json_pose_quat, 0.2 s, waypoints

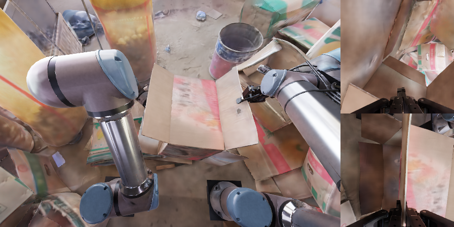R 409 -297 395, 1 60 -80, 2 80 60, 5. L 369 24 220, -63 -75 -19, 40 -53 75, 0. Camera 82 0 945, 42 3 -91, 3 -100 -1
{"right": {"position": [0.409, -0.297, 0.395], "rotation": [0.003, 0.013, 0.948, 0.319], "gripper": 0.005}, "left": {"position": [0.369, 0.024, 0.220], "rotation": [0.486, 0.772, 0.002, -0.409], "gripper": 0.000}}

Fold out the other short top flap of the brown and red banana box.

{"right": {"gripper": 0.000}, "left": {"position": [0.366, 0.022, 0.219], "rotation": [0.479, 0.769, -0.003, -0.422]}}
